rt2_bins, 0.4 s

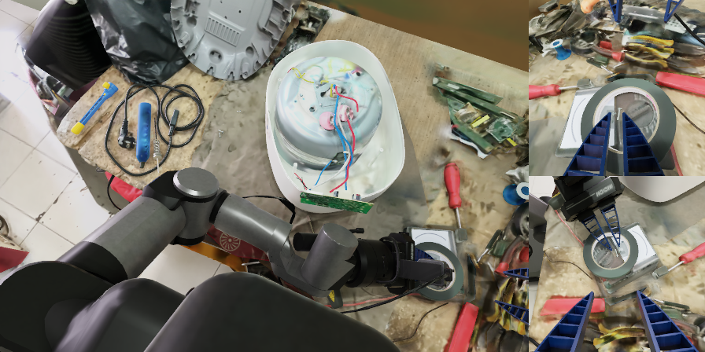R 309 -416 133, 5 57 -82, 100 -9 0, 54. L 314 -300 54, 35 -81 -47, -94 -32 -15, 14. Camera 134 4 769, 30 13 -95, 39 -92 0

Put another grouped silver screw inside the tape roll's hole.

0 128 128 128 128 128 128 117 113 152 147 136 129 126 219
